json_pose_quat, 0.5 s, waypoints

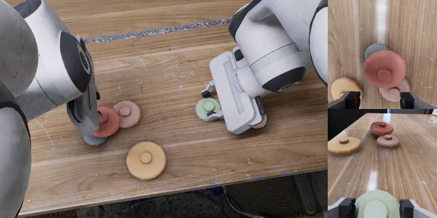R 488 -151 33, 0 75 -67, 100 0 0, 50. L 488 118 107, -12 -25 -96, 99 1 -13, 45. Camera 83 34 797, 47 -8 -88, -17 -99 0
{"right": {"position": [0.488, -0.151, 0.033], "rotation": [0.288, -0.645, -0.646, -0.289], "gripper": 0.050}, "left": {"position": [0.488, 0.118, 0.107], "rotation": [0.043, 0.690, 0.710, -0.133], "gripper": 0.045}}

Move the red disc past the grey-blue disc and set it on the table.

{"right": {"position": [0.486, -0.151, 0.034], "rotation": [0.288, -0.645, -0.646, -0.288], "gripper": 0.049}, "left": {"position": [0.493, 0.120, 0.104], "rotation": [0.034, 0.692, 0.710, -0.126], "gripper": 0.046}}
